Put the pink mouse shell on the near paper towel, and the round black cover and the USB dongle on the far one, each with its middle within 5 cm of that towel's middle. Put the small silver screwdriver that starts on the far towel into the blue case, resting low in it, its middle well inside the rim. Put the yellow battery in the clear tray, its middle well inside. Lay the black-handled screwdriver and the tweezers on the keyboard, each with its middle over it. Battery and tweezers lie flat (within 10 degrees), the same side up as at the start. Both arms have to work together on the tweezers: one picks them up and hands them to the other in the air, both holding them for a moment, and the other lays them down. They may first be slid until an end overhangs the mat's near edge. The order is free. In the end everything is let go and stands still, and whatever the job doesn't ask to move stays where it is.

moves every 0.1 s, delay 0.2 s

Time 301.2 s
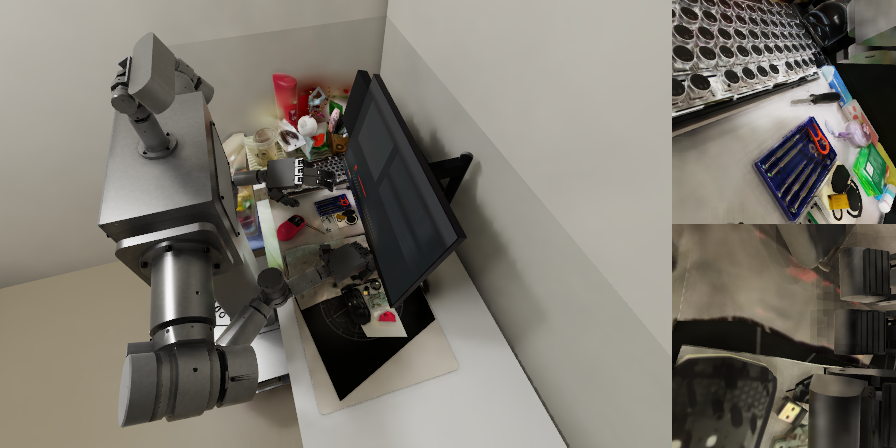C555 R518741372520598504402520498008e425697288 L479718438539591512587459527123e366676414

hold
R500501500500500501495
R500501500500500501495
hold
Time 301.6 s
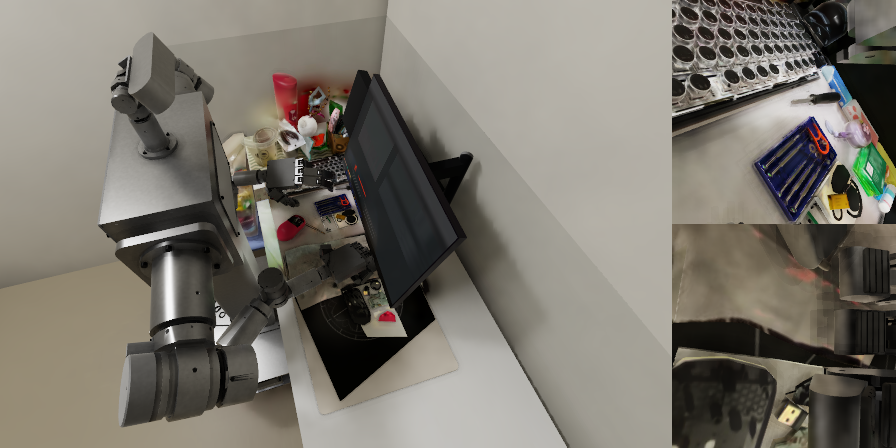C555 R518741372520598504402520499007e426697288 L479718438539591512587459527123e366676414

hold
hold
hold
hold
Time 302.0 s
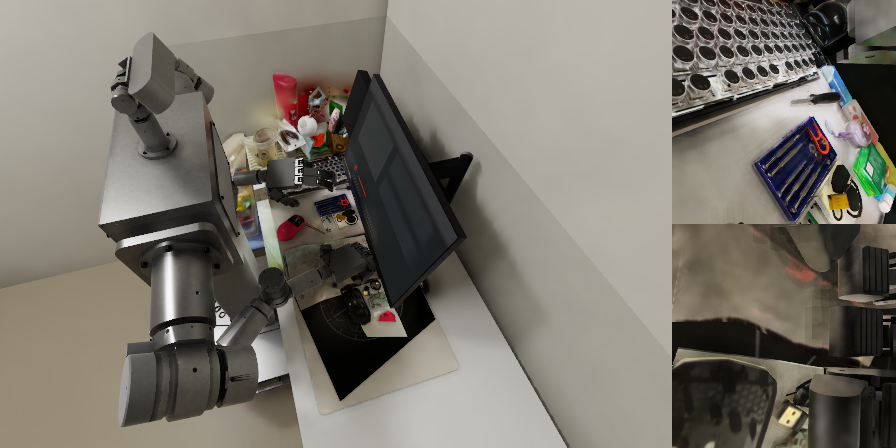C555 R518741372519598504402519499000e426697288 L479718438539591512587459527123e366676414

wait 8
R499496499
R497492499
R494490499
R492490498
R495494499
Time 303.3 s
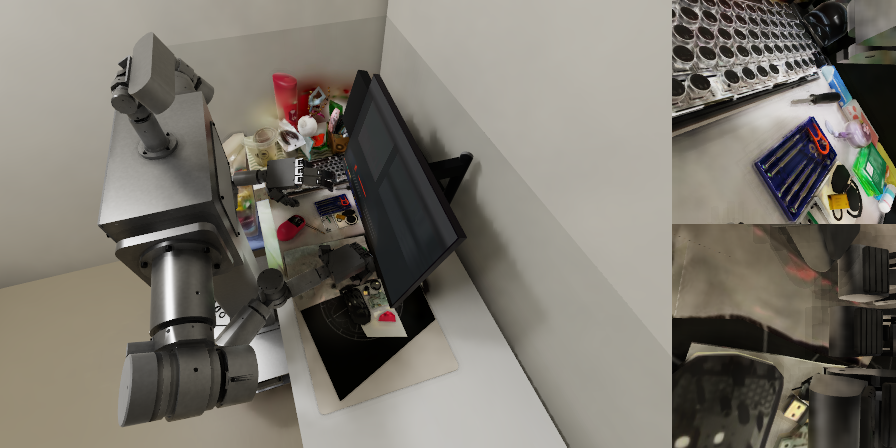C555 R517740371519598503402519498000e424697288 L479718438539591512587459527123e366676414

hold
hold
hold
L503501494499502501500
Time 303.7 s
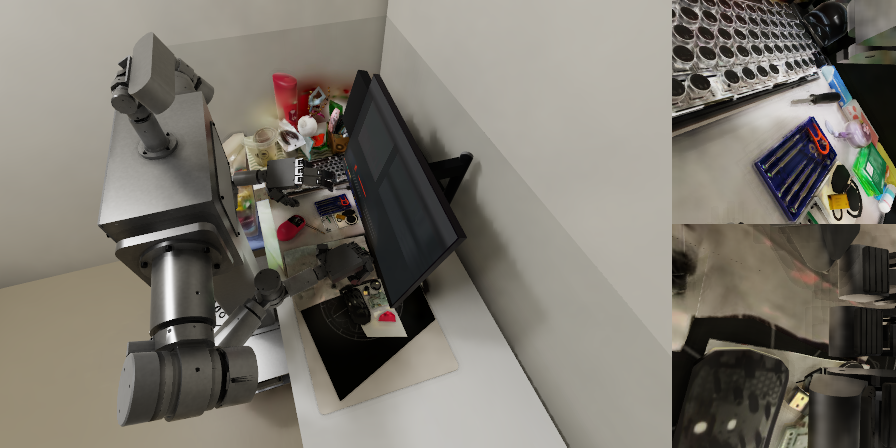C555 R515738370519598503402519498000e421696288 L479718438539591512587459527123e366676414

L505502489497504503500
L505501488497505504500
L506501488498505503500
L505502488498505503500
L505501488497505503492
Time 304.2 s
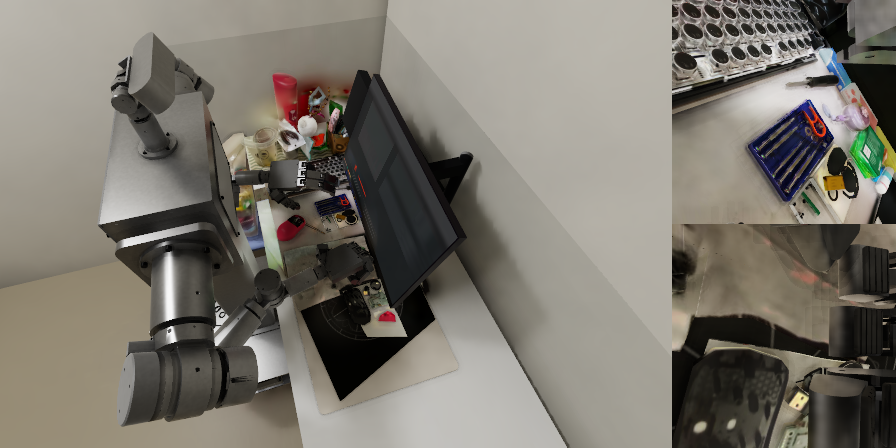C555 R515738370519598503402519498000e421696288 L481719434536593506590464524123e366677415

L506501488498505503492
L506502488498504503505
L506502488497504504500
L505502488497505504500
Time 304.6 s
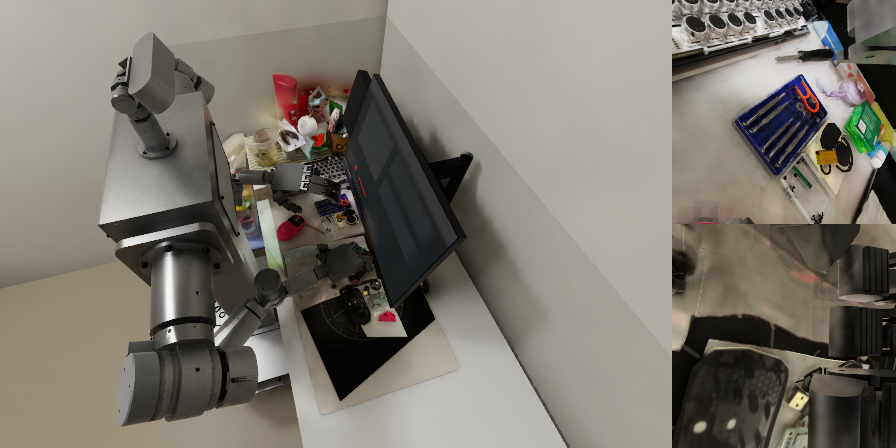C555 R515738370519598503402519498000e421696288 L483719428532595500593469519113e366679417

L505501489498505503500
L505501488498505503500
L506502488498505503500
L506502488498505503500
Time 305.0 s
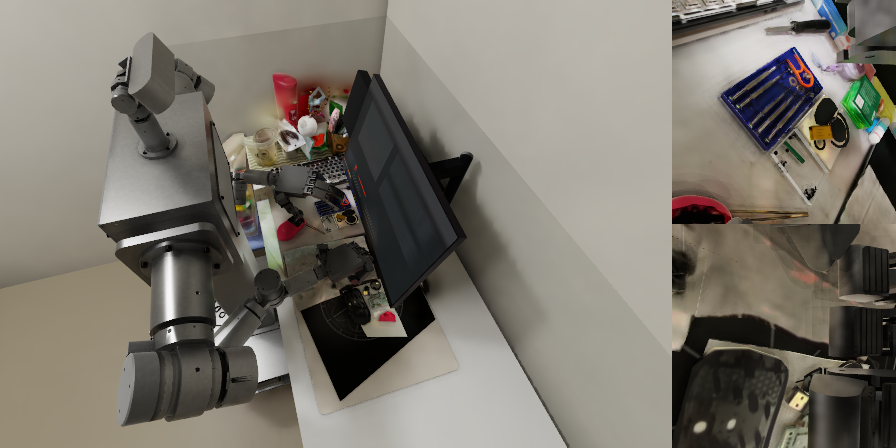C555 R515738370519598503402519498000e421696288 L486720423526596493596475513113e367681419

L505502488498504503500
L505502488498504503493
L506502488497505503493
L506502488497505503500
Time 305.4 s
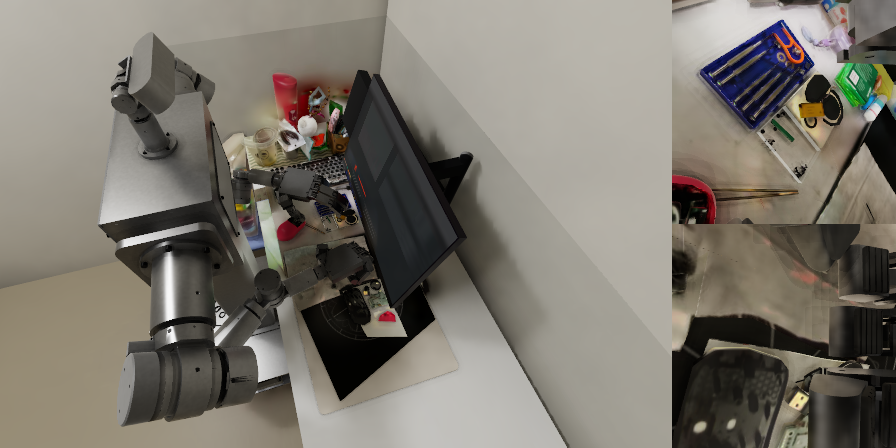C555 R515738370519598503402519498000e421696288 L488721418521597488598480507112e369683421

L505502488498505503500
L505502489498504503500
L505502489498504503493
L505503489498504503493
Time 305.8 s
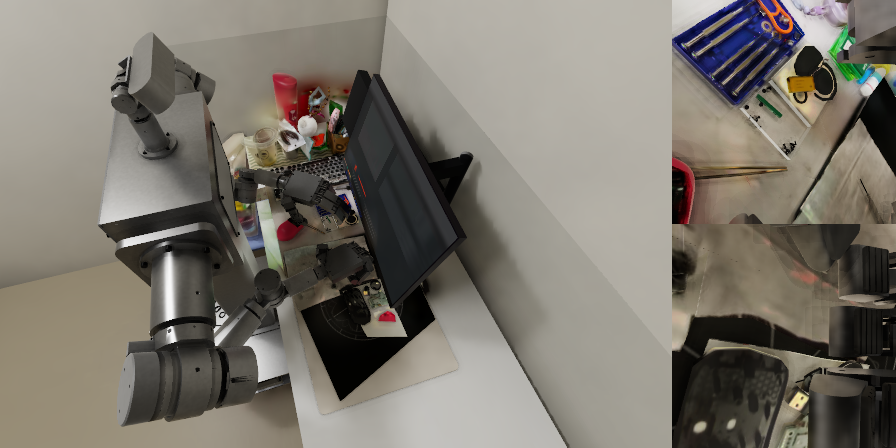C555 R515738370519598503402519498000e421696288 L490722412515597483599485501105e372686423

L505502490498504503500
L504502490498504503500
L504502492498503502500
L504501492498503502500
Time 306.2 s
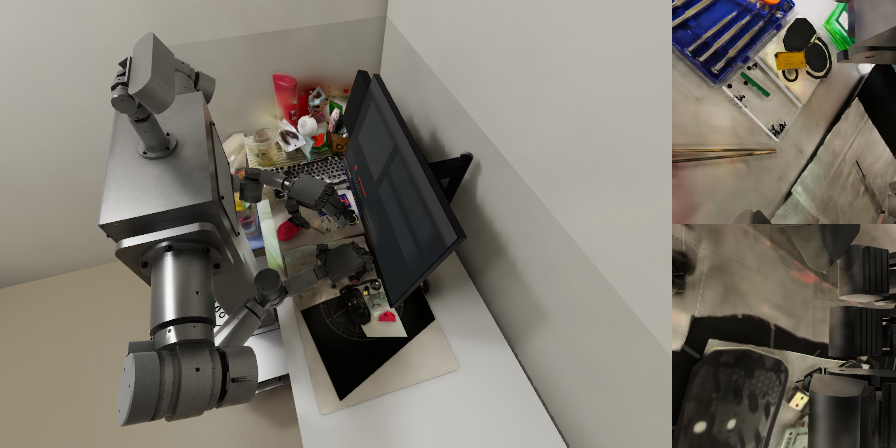C555 R515738370519598503402519498000e421696288 L492723408509597478599490495097e375688425

L503501494499503501500
L502501495499502501500
L502501494499502502500
L503501495499502502500
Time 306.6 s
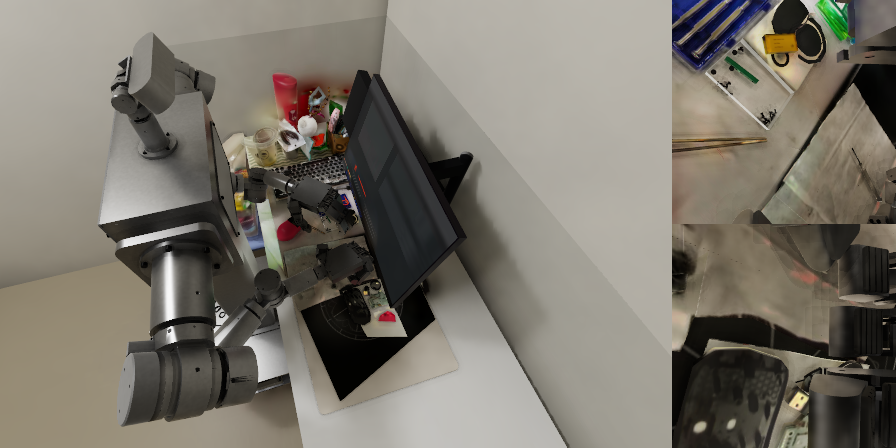C555 R515738370519598503402519498000e421696288 L493723405506597476599492492097e378689426

L503501496
L502501496499502501500
L501501496
L502500497499501501500
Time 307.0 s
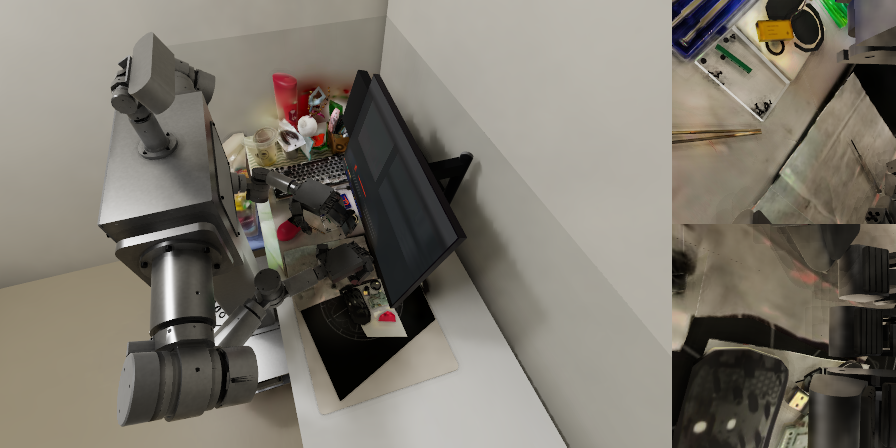C555 R515738370519598503402519498000e421696288 L494724402502596474599494489097e380690427

L501501496
L501501497500501500500
L501500497500502501500
L501500498
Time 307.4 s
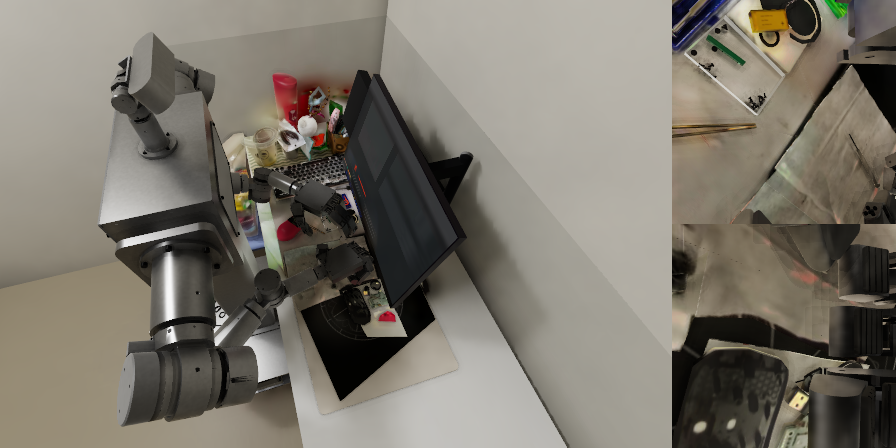C555 R515738370519598503402519498000e421696288 L494724401501596473599496487097e381691427

L501501498
L501500498499501500500
L501500498
L501500498499501501500
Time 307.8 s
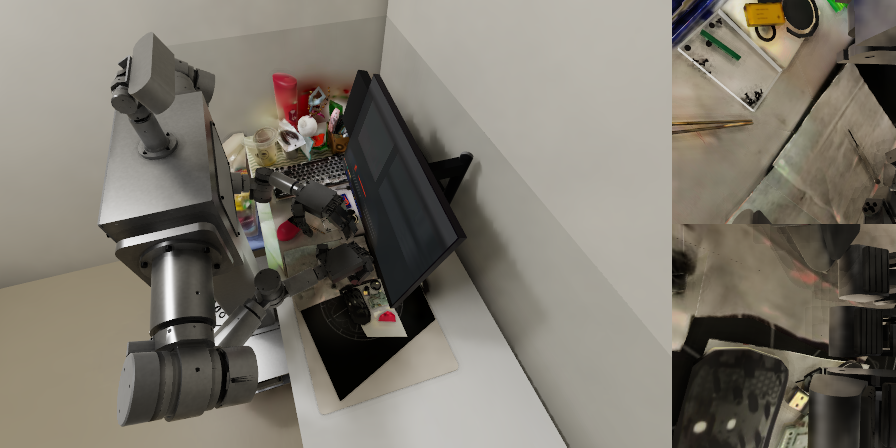C555 R515738370519598503402519498000e421696288 L495724400499596472599497486097e382691427

L501501498
L501501498
L501500497500501500500
L501500498499501501500
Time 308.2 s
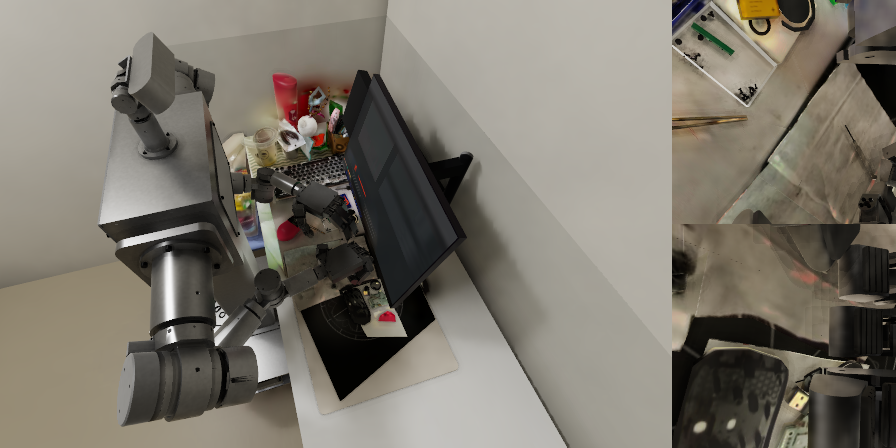C555 R515738370519598503402519498000e421696288 L495724399498596471599497484097e383691428

L501500498
hold
hold
hold
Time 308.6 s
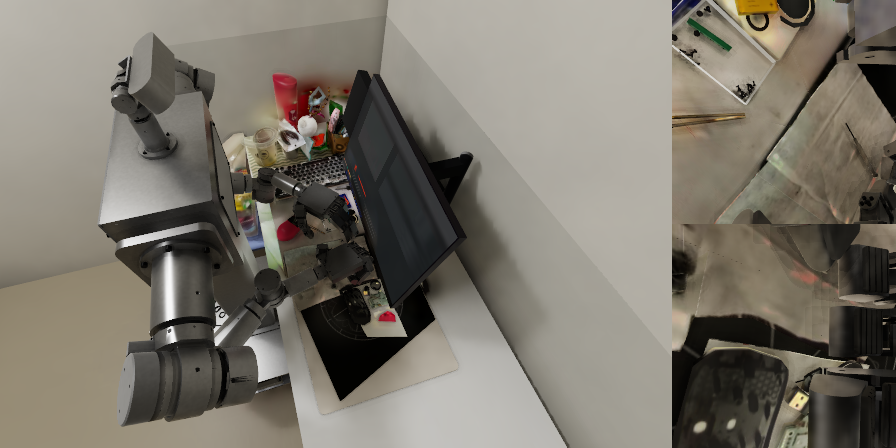C555 R515738370519598503402519498000e421696288 L495725398497596471599498484097e384692428

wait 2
R499499500500500500525 L500505499501503503500
R499497500500500500525 L499509497502506506500
R499497500500500500512 L500509498502506506500
R499498500 L500506499502503504500
R501500500500500498500 L500506499502503503500
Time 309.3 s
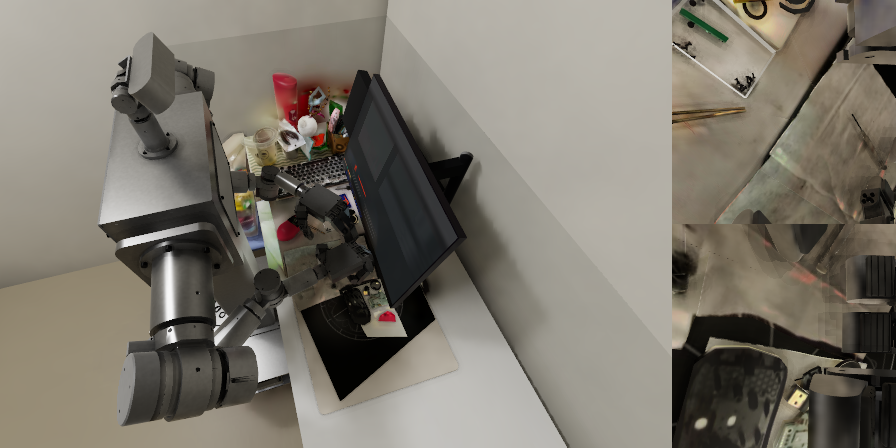C555 R515738370519598503402519498023e420695288 L495727397490595472598504478097e387693430

R504501500500501497500 L499507498501504504500
R505500499499501497500 L500506499501503504500
R504500500499501498500 L500506499501503503500
R503500500499501498500 L500505499501503502500
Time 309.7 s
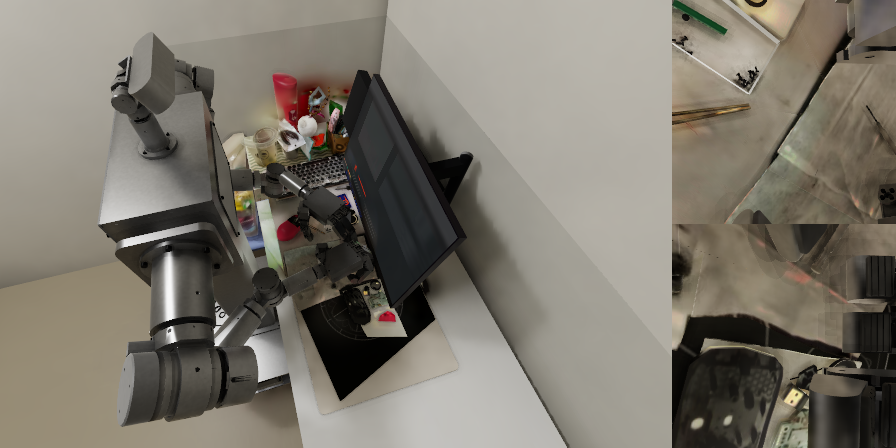C555 R515737371521598503402521499023e421696287 L495729396484595474596509474097e390694432

R503500500499501498500 L500504499501502502500
L500504499
L500504500
L500504500
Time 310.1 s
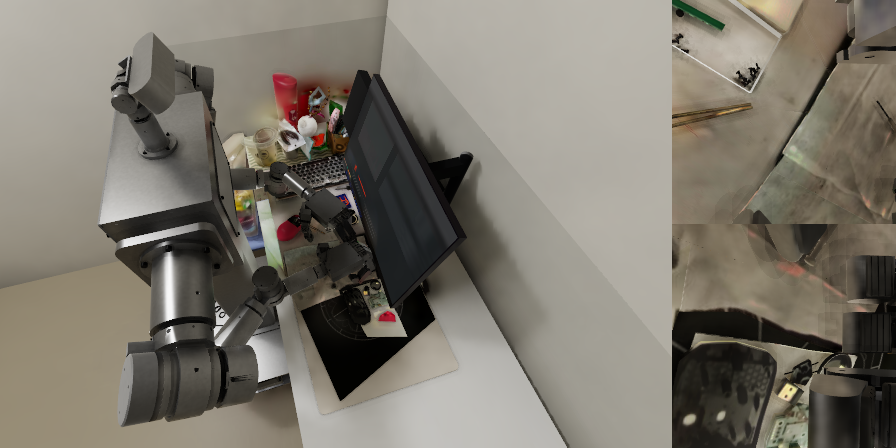C555 R517737371524597501403524500023e423697288 L495732396479595476595514470097e393695434

L500503500
L500503500
L500503500500500501500
L500502500
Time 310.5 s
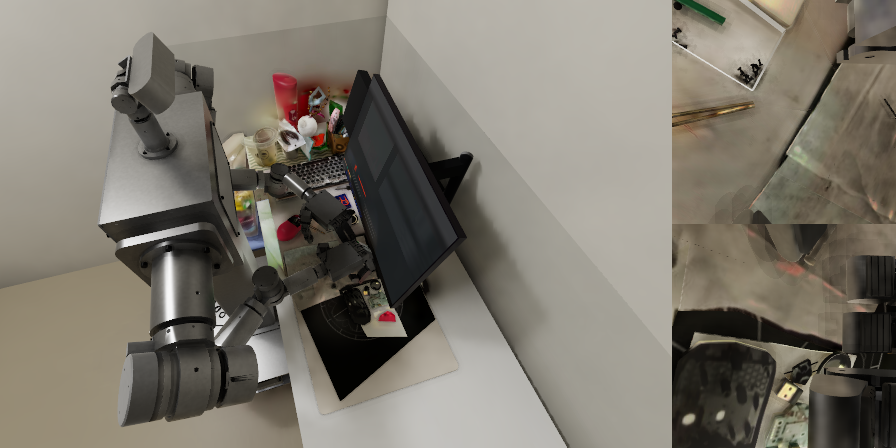C555 R517737371524597501403524500023e423697288 L495733395478595476594514470097e393695434

L500502500
L500502500
L500502500
L500502500
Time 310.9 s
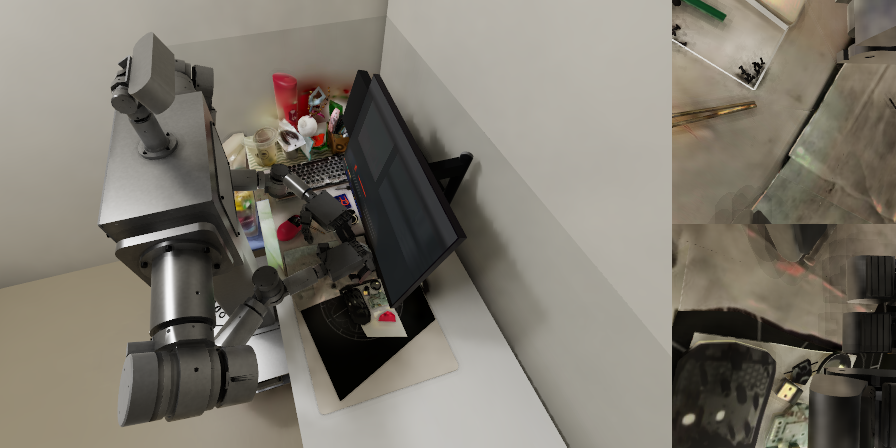C555 R517737371524597501403524500023e423697288 L495734395477594476594515470097e393695434

L500502500
L500503500
L500502500
L500502500
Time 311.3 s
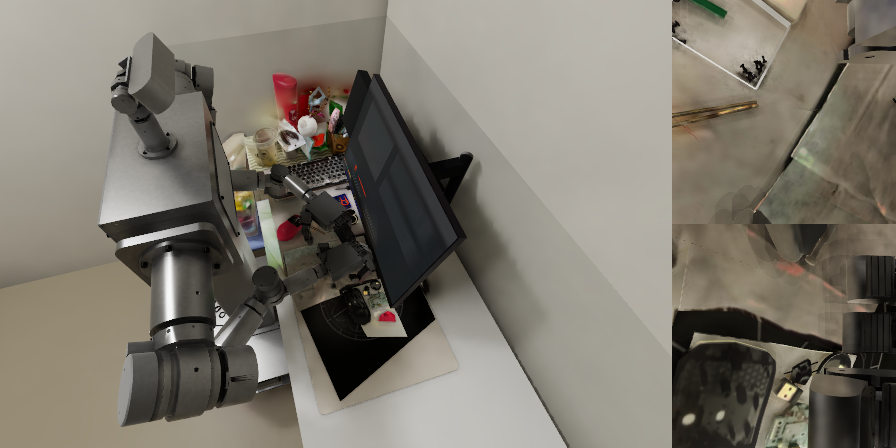C555 R517737371524597501403524500023e423697288 L495735395477594476594515470097e393695434

L500503501
L500502501
hold
hold
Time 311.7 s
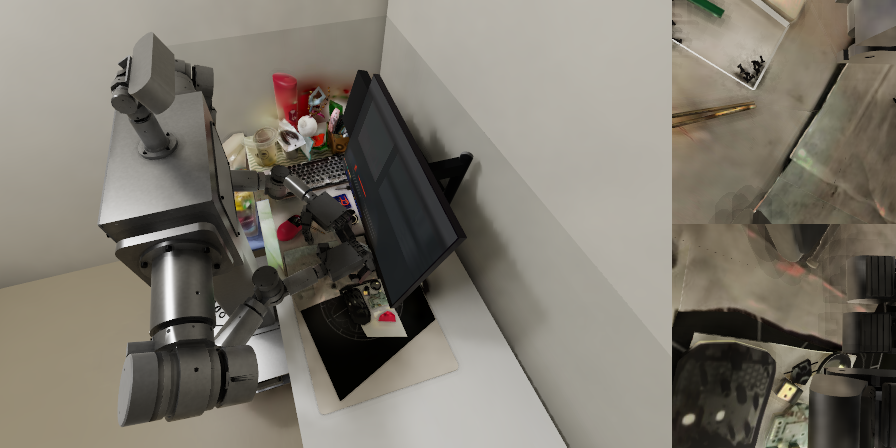C555 R517737371524597501403524500023e423697288 L495735395478594476594514470097e393695434

hold
R500502501
R500504502501500501500
R500504502502500501500
R500503501
R500503501
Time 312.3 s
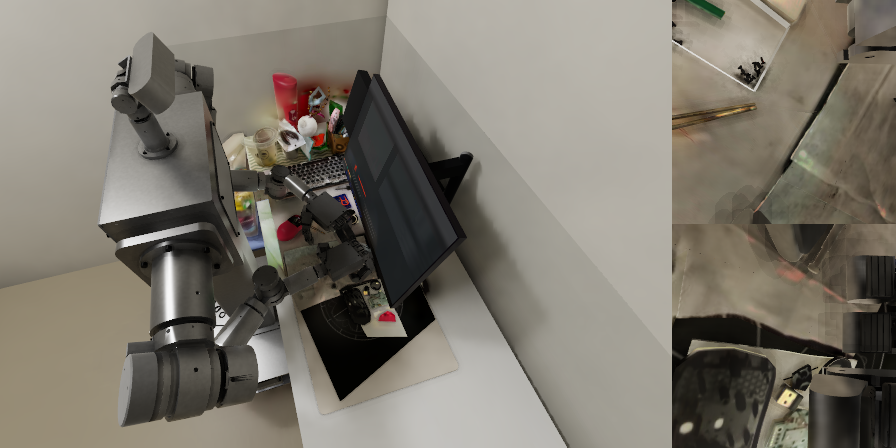C555 R517738371523597503403523500023e424697288 L495735395478594476594514470097e394695434

R500503500
R500503500
R500503500500499501495
R500503500500499501495
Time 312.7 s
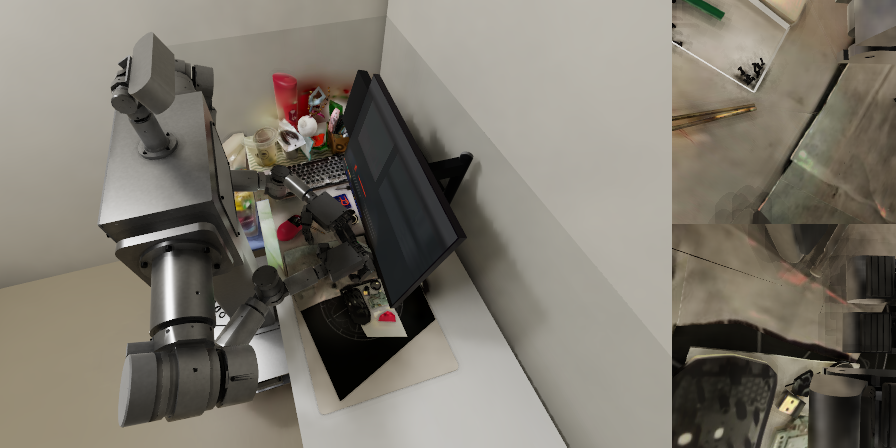C555 R517739372523597504403523501022e425697287 L495735395478594476594514470097e394695434

R500503500
R500502500
R500503500499500500495
R500503499499500500495
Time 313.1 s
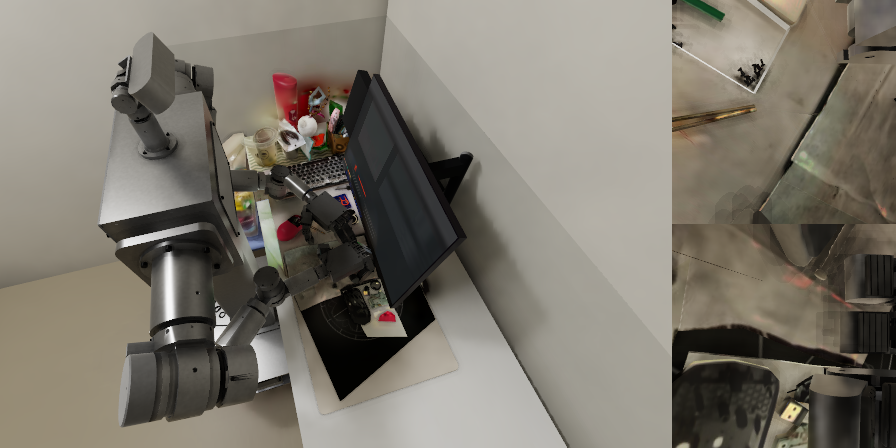C555 R517740372522597505403522500016e426698287 L495735396478595476594514470097e394695434

R500503500
R500503500
R500503500
R500502500
